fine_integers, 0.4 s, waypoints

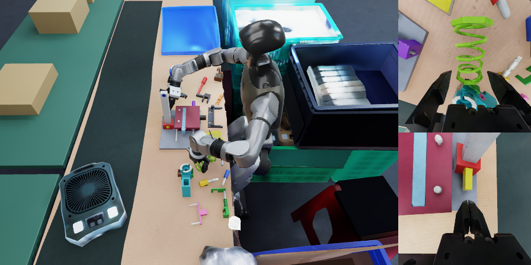R 353 -122 39, 28 52 -81, 95 -5 30, 0. L 230 187 29, 0 0 -100, -57 82 0, 68. Camera 260 737 948, -3 -61 -79, -100 5 0
35311,-12173,3903,-19653,-20455,-8886,0,23029,18736,2934,9437,-29938,10,6789

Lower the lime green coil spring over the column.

35297,-12169,3886,-19618,-20467,-8890,0,23026,18698,1960,9564,-29960,63,6844
